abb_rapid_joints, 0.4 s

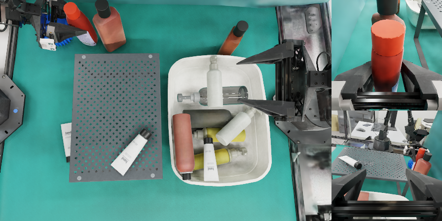R joints 0 -56 71 3 -12 -13, 7 -184 285, 2 100 -5, 99 -1 17, 65. L joints 70 8 57 -102 67 154, 221 193 114, 1 -96 -27, -100 -1 0, 33. Camera -127 -8 691, 18 -5 -98, 0 -100 5
T_ROB_R: MoveAbsJ [-0.3,-56.1,70.8,3.5,-12.2,-12.6], vmax, fine, tool0;
T_ROB_R: g_MoveTo 65.4;
T_ROB_L: MoveAbsJ [70.4,8.2,56.6,-101.8,67.4,153.9], vmax, fine, tool0;
T_ROB_L: g_MoveTo 32.7;

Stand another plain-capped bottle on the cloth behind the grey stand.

T_ROB_L: MoveAbsJ [69.8,9.2,56.7,-102.8,67.2,154.9], vmax, fine, tool0;
T_ROB_L: g_MoveTo 0.0;
